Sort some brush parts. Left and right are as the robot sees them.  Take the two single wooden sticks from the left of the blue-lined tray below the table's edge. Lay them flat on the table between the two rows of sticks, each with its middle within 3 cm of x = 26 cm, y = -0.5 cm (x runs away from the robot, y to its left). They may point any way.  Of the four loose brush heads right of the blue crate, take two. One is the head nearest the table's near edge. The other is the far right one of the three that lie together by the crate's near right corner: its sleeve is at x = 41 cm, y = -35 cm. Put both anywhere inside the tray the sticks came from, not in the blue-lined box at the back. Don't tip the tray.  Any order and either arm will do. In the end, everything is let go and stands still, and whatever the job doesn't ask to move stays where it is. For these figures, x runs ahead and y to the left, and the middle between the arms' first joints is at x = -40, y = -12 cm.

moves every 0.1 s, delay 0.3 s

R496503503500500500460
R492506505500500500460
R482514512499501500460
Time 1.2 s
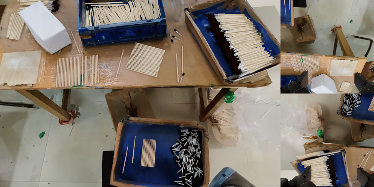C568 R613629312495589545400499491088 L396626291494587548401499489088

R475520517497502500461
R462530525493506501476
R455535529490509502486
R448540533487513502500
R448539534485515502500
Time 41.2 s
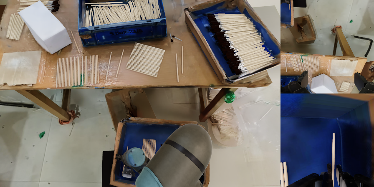C568 R480791272478597504404478516012 L396626291494587548401499489088

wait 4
R500500500500501500495
R500500501500501500495
R500500500500500500495
hold
R502501499500500499500
R503501499499500497500
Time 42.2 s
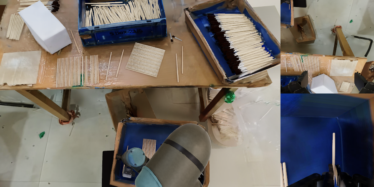C568 R480791272478597504404477517007 L396626291494587548401499489088

R506501499499500494500
R506500499499500493500
R508500499499500492500
R509500498498500491500
R508500498498500492500
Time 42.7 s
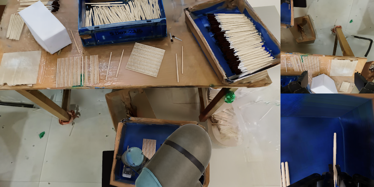C568 R481792272484599503403483517007 L396626291494587548401499489088

R507500498499500493500
R503500500500500497493
R502500500500500498493
R500499500500500500494
R501497500500500500495
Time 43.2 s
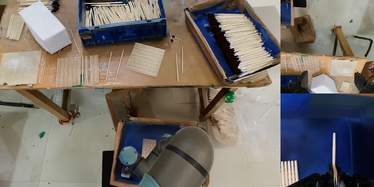C568 R484792271494600502402494517007 L396626291494587548401499489088

R500493501
R502488499
R499483500
R500481500
R499483500
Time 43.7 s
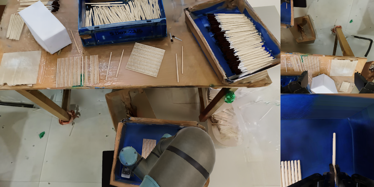C568 R485790271495600502402495517004 L396626291494587548401499489088

R500487500
R500494500
R500497500
hold
hold
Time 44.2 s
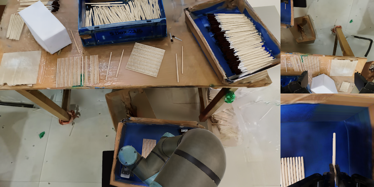C568 R485784271495600502402495517004 L396626291494587548401499489088

R500493500
R500487500
R500471501
R499460502
R499441506
R499432509
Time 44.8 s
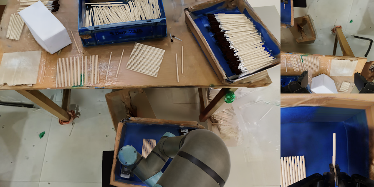C568 R485781271495600502402495517004 L396626291494587548401499489088

R498425516
R497425520
R495426528
R495427531
R494430537500499499496
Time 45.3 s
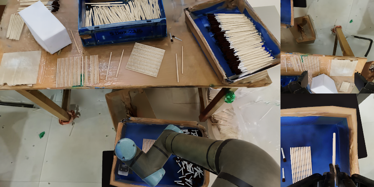C568 R484754274495600501402495517004 L396626291494587548401499489088

R494431539
R494433542500498498496
R494433541
R493435545500497499496
R493437548500498499496
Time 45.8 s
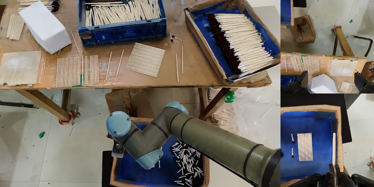C568 R482722290496600501401496516004 L396626291494587548401499489088

R492446557500497498496
R492455562
R491469569
R491476572500499499496
R490489574
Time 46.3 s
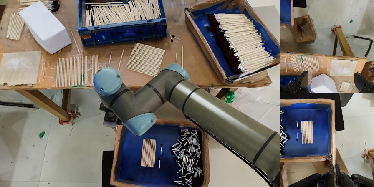C568 R478694312499600501401498512004 L396626291494587548401499489088

R490495573
R491503567
R492505562
R493511552
R494514546
